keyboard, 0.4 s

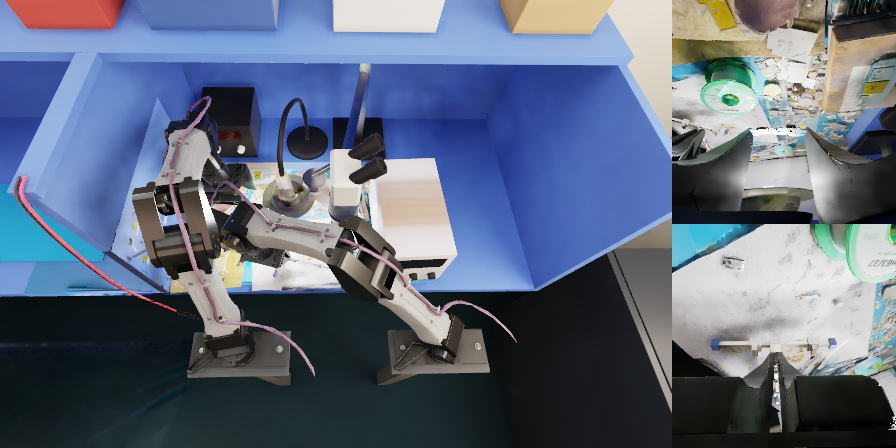R -112 822 332, 9 97 23, 23 -24 94, 4. L -209 763 473, 14 99 4, 6 -5 100, 50. Camera 852, 2 89 46, 100 -2 0

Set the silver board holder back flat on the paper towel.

R> x4 L> x14
